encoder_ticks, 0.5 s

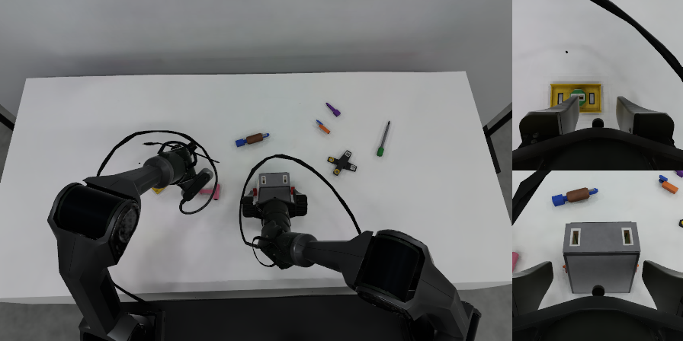R joints 57 126 -63 -80 38 -49, 306 10 87, 71 2 -70, 2 -100 -1, 98. L joints -20 115 -58 59 33 67, 393 273 97, 41 32 -86, 68 -73 6, 41. Camera 20 38 954, 38 2 -93, -1 -100 -2
2694,3478,1334,1139,2477,1491,98,1817,3361,1387,2720,2420,2808,41

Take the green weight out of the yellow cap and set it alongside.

2704,3449,1347,1179,2490,1452,99,1849,3405,1417,2801,2394,2750,41
